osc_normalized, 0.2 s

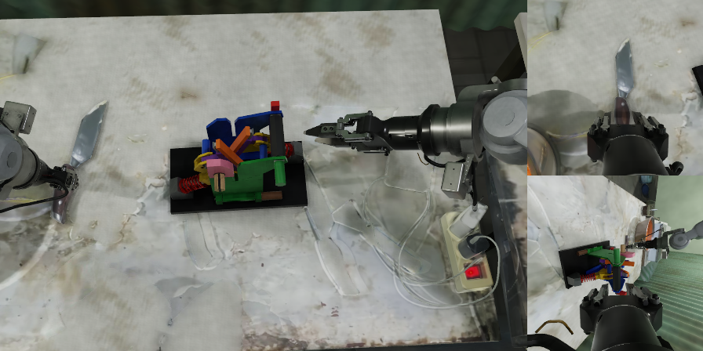R 481 -108 204, 25 82 -52, -2 54 84, 36. L 493 350 18, 22 -5 -97, -24 -97 0, 45. Camera 119 -7 996, 35 -2 -94, -5 -100 0

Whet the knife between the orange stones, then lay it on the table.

[0.000, 0.000, 0.000, 0.000, 0.000, 0.000, 0.19, -0.012, 0.000, 0.084, 0.003, 0.000, 0.002, -0.05]
